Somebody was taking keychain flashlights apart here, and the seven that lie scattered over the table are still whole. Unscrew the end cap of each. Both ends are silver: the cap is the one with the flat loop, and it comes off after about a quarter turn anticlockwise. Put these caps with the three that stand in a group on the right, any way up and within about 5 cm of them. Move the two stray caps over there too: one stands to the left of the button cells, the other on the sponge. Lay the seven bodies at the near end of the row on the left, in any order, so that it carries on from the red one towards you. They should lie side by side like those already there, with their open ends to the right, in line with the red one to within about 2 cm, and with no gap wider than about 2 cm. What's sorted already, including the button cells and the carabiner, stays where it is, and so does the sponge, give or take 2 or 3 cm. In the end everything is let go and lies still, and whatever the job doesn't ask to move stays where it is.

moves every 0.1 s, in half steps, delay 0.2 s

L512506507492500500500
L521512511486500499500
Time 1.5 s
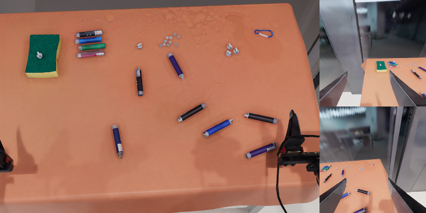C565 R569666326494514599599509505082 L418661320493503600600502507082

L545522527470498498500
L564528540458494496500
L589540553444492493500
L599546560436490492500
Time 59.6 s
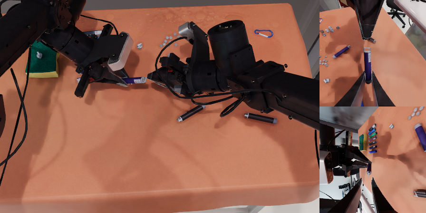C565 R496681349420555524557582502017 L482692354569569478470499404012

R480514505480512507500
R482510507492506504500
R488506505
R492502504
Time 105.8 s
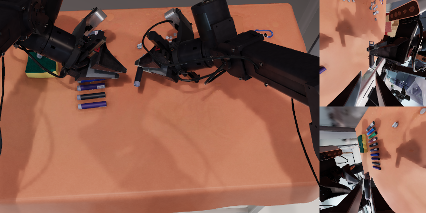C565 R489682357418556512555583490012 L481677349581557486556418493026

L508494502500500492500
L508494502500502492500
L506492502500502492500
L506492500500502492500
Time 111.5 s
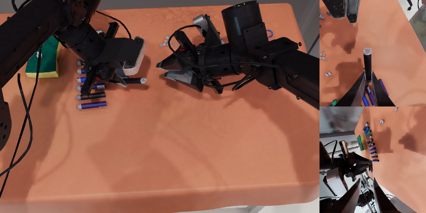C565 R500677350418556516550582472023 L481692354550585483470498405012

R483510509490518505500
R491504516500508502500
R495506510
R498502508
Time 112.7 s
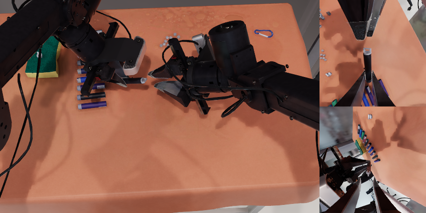C565 R496680348420555523541579454023 L481692354550585483470498405012

R500504504
R500502504
R500504504
R500504504
R500504504
R498506504502500498493
R494508504506498496493
R486512505508496496500
R481514509510496497500
R479516511508498496500
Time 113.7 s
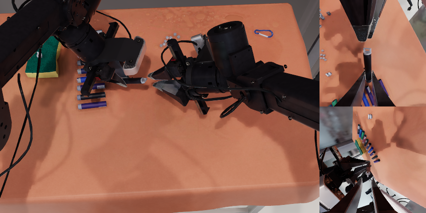C565 R495681348420555523542579455017 L481692354550585483470498405012

R481514511
R485508509 L500500500
R492506508 L500498500
R496504506502502500483 L502498500
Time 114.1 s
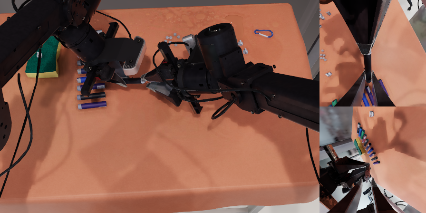C565 R492683349420556523544580459017 L481692354550585483470498405012

R498502506500502500483 L502500498
R500506504498502500494
R500504502
R500504502514492495500
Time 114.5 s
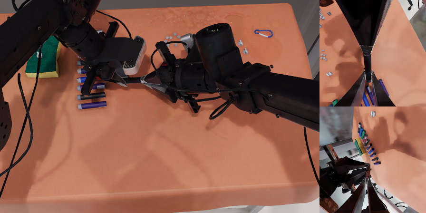C565 R491683350420555524543580459003 L481692355550585483470499405012

R500504502531482490500
R502506502565458480498
R502506500590440471498 L500498496
R502504500606430468498 L500498496
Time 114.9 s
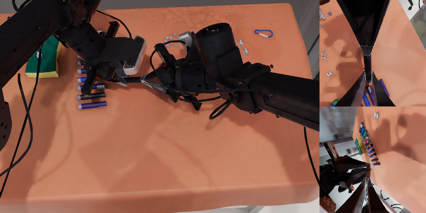C565 R491683350420555524549582471003 L481692355550585484470499405012

R502504500612424466498
R502504500614424464498 L498498498
R502502500614424464498 L496500498
R502502502614424464498
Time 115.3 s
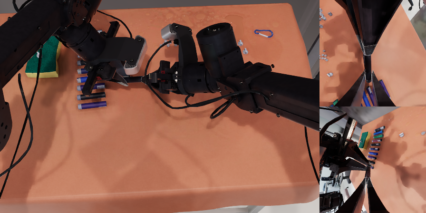C565 R492684351421556525560568542003 L482692355550585484470499405012

R502502502616422465498
R502500502604430468498
R500500502594438473498
R504496500561460481498
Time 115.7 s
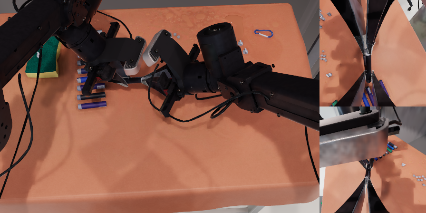C565 R492684351420555525535508593003 L482692354550585483470499405012

R508492498535476490498 L496500502
R520486495512490497498 L496500504
R528482494 L496500504
R542490502486508495498 L490502499502496508490
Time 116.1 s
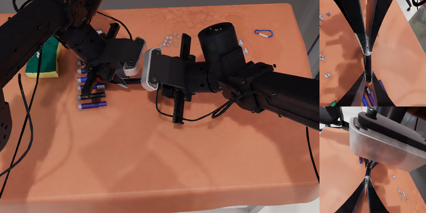C565 R493683351420555525511473596003 L481692354550585482470498405012

R549504511473514488498 L484506495501492512490
R571522528449530477498 L469510490501486522490
R588534541434544468498 L463510488502482528490
R606550546424560462498 L449516483504476536490
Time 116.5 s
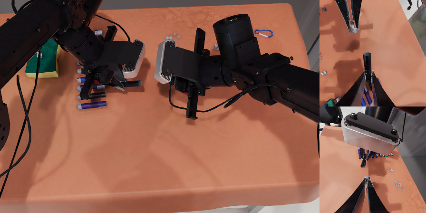C565 R501681353424560524515480597003 L479693352547587483472496404012

R612556542422568458498 L441520479506470542490
R614554543430574456498 L435520478507468546490
R612552542435578452498 L435520480509466547490
R610548540445580453498 L441518483510468541490
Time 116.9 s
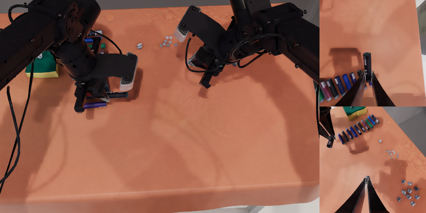C565 R519687364449584518549511587003 L470696347528595488487491401012

R608546536453582451498 L449516487512472535490
R594538529462572456498 L462512494510478527490
R581532523472562460498 L472506498511484521490
R559524511480546471498 L482502505507490512490
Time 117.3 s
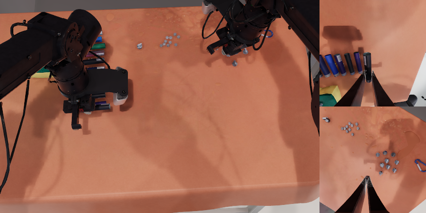C565 R539695375481598507586513549003 L460699341505600494505494400012

R544518507485534477498 L490500507506494506490
R526510499491520487498 L494500508504498502490
R514506495494510492498 L496500508
R508504492496506496498 L496498508
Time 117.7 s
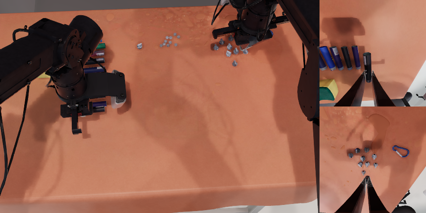C565 R548698379498600500597502525002 L457699340500600497511497401012

R506504494 L496498508
R506504494 L496498508
R506504494 L498498508
R506504494 L498498508
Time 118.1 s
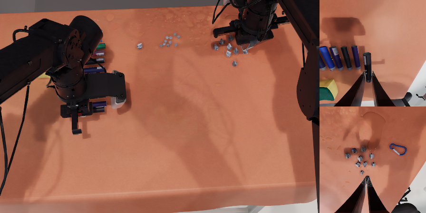C565 R549698378500600500598501522002 L457699340500600497511497401012

R504504494 L496498508
R504504494 L496498508
R504504496 L496498508
R504504496 L496498508
R504502496 L498498508
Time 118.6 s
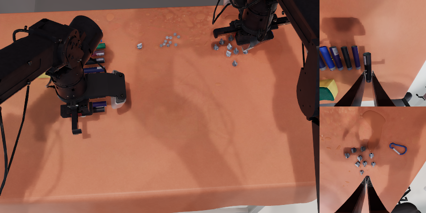C565 R549698378500600499598500522002 L457699340500600497511497401012

R504502496 L498498506
R504502496 L498498504
R504502496 L498500504
R504502496 L498500504
R504504496 L498500504
R504504496
R504502496
R504502496
R504504496
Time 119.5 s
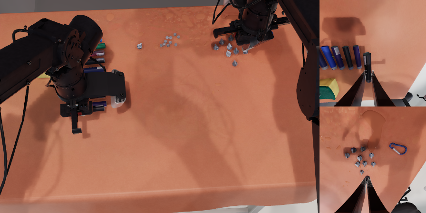C565 R549698378500600499598500522002 L457699341499600498511498401012

R504502496
R504502496
R504510496 L500506500
R504516496 L500512502
R506530496 L500528502
R506540496 L500540502
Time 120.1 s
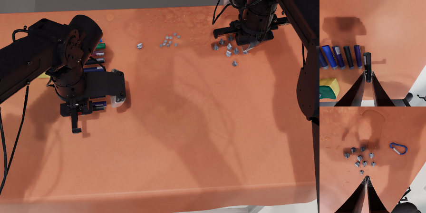C565 R549699378500600499598500522002 L457699341499600499511499401012

R506540496 L500544500
R504536498 L500538502
R504526500 L500528502
R504520500 L498520502
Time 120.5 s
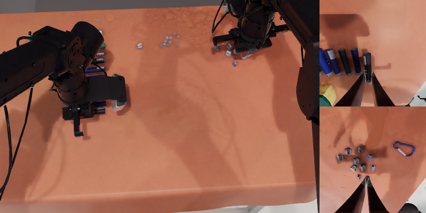C565 R549705377500600498598500521002 L457705342499600499511499401012

R504512498498500498514 L498512500500500502514
R504508496498500498507 L500510498500500502506
R504506496 L500508496
R506504496 L500506496
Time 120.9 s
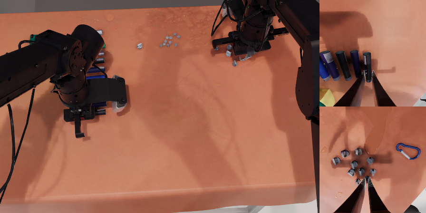C565 R549707378500600499598500521008 L457708342499600500511500401017

R504494498 L500494496
R504486498 L500484496
R502466498 L498466500498496500500
R502450498 L496452504502492500500
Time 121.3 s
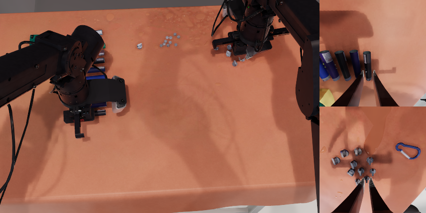C565 R549707378500600499598500521009 L456708342498600499511500401018

R478454499502496500500 L477456525512462497500
R454464497506490502500 L455468544520434495500
R400482502514480507517 L434476566529408488509
R359488508521474511517 L429478578535394482509
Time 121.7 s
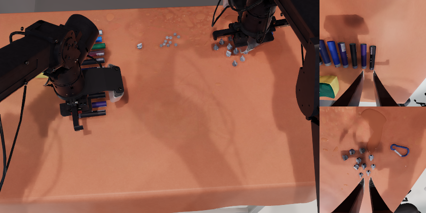C565 R548700378500600499597500522009 L454700345500600504525504403018

R337492515527470514511 L427476586538388472505
R335494515527470514500 L431474588540388466500
R345496517527472512500 L439476579534402464500
R355504516526474509500 L448478569530416464500
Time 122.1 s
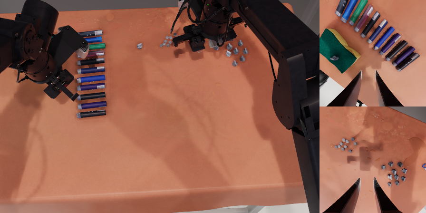C565 R522698380493599512592502540025 L440697358501597525579515440026

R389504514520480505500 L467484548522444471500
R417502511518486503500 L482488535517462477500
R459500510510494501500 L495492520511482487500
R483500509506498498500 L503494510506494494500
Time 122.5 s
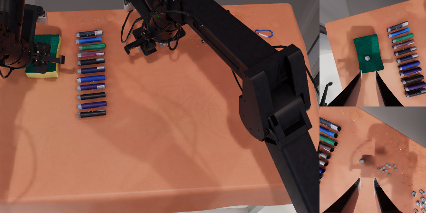C565 R496699381483596523584502555025 L431694368501591541599505486026

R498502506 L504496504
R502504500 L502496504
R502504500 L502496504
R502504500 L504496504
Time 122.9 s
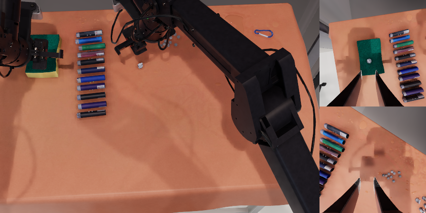C565 R492698383482595527583500556025 L431694370502590544600502491026

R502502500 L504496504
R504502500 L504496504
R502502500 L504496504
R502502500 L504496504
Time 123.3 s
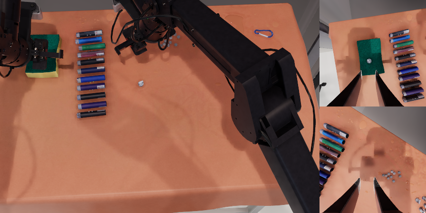C565 R492698383482595527583500556025 L431694370502590544600502491026

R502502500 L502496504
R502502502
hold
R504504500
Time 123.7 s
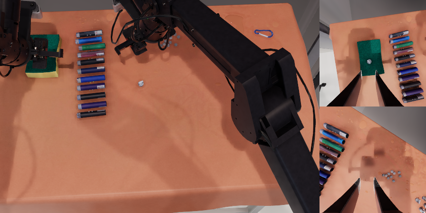C565 R492698383482595527583500556025 L431693370502590544600502491026

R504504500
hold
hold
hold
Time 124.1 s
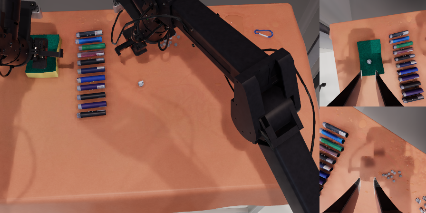C565 R492699383482595526583500556025 L431693370502590544600502491026

R500500468492496492500
R500498436483492485500
R498496394471486478500
R497490376467484476500
R502488400473486480500
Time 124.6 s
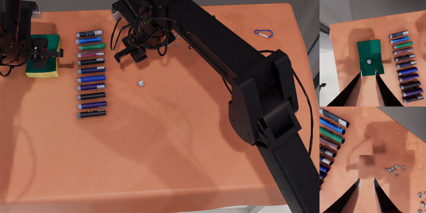C565 R492700376488597519581499558025 L431693370502589545600502491026

R504492430481492485500
R506494466490496493500
R505494488
R502494496
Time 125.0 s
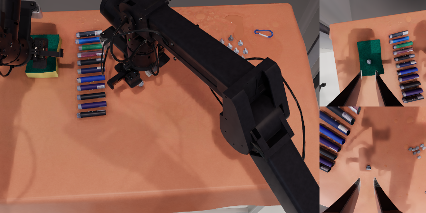C565 R491699359498600504576499565025 L431693370502589545600502491026

R502492498
R502492498
R500494498
R500494498
R500494498
R500494498
R500492498
R502494498
R502494498
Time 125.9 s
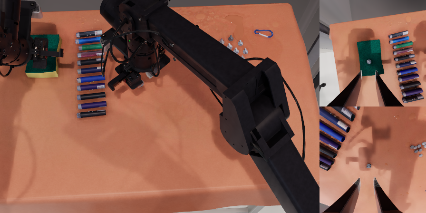C565 R492699359499600503576499565025 L431693370502589545600502491026

R500496498
R500496498
R500496498
R500496498
R500502500
R500510502
R496528506502500502500
R493546510
R493548512504502502500
R493544512
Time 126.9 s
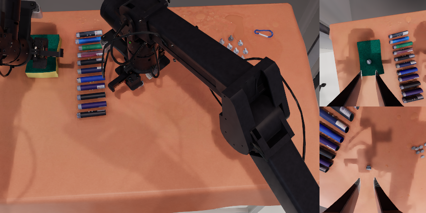C565 R491701359498600504576499565025 L431693370502589545600502491026

R496534508
R498524506500500502500
R500516502500500502474
R500512500500500500474
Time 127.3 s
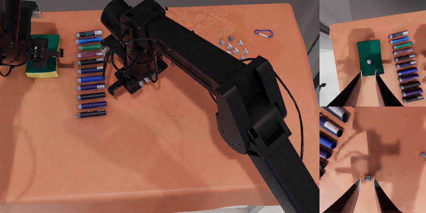C565 R490707361497600505576499565025 L431693370502589545600502491026

R500504500500500500486
R500502500500500500489
R500492500500500500489
R500484500500500500489
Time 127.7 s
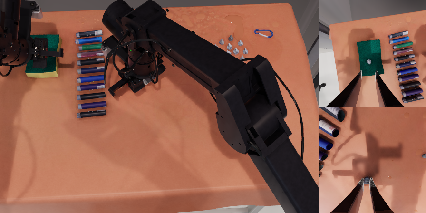C565 R491709361496600506576499565011 L431693370502589545600502491026

R516466505498504500490
R531454510498508500490
R580462531496520498490
R621476551494530498490
R651492561490536495490
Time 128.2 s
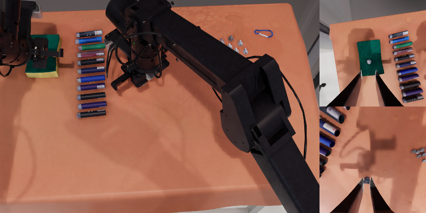C565 R494703362496600505578500563011 L431693370502589545600502491026

R655496559490538495490
R633496548492532496490 L500504502
R614496545494528496490 L500508504
R573508528494518496490 L499522510
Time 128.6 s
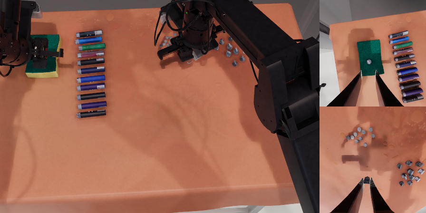C565 R522701374500600501590500543011 L431693370502589545600502491026

R545524511494510498490 L499538514
R516534497494504498490 L499546516
R502536498 L499542516
R500536498 L499532514
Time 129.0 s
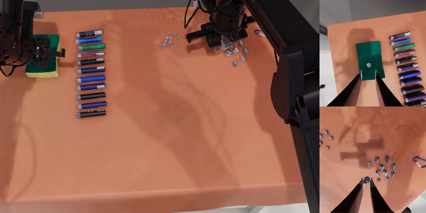C565 R535702380501600499595499532011 L431697372502589545600502491026

R500534498 L499524510
R498524498 L498516506
R498518500 L498510502
R500512498 L498508500498498500474
